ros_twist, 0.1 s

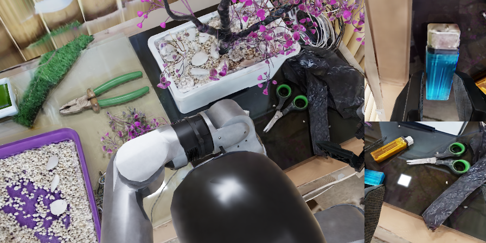R 165 -274 105, 75 34 -57, 39 -92 -3, 82. L 179 -129 16, 3 -25 -97, 99 16 -1, 23. Camera -8 82 761, 39 -16 -90, -39 -92 0

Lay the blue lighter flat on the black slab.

right_twist: {linear: {x: 0.000, y: 0.000, z: 0.000}, angular: {x: 0.00, y: 0.00, z: 0.00}}
right_gripper: {position: 0.082}
left_twist: {linear: {x: -0.004, y: 0.001, z: -0.004}, angular: {x: 0.00, y: 0.00, z: 0.00}}
left_gripper: {position: 0.013}
